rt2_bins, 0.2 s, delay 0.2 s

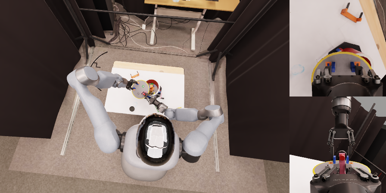R 427 79 196, 58 81 -9, 74 -48 47, 14. L 495 163 176, 26 -43 -87, 74 -49 46, 56. Camera -1 42 1400, 31 2 -95, 10 -99 1

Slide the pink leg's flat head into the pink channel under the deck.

0 127 126 128 128 128 128 255 127 127 128 128 128 128 148
